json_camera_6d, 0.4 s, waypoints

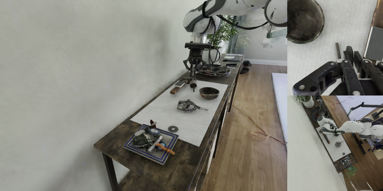R 294 -121 880, -8 98 20, -93 -15 35, 14. Camera 408, -7 -89 -45
{"arm": {"position": [0.294, -0.121, 0.880], "rotation": [-0.370, 0.154, -0.916, -0.925, -0.149, 0.349], "gripper": 0.014}}

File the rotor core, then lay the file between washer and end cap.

{"arm": {"position": [0.294, -0.116, 0.874], "rotation": [-0.404, 0.146, -0.903, -0.913, -0.115, 0.390], "gripper": 0.000}}
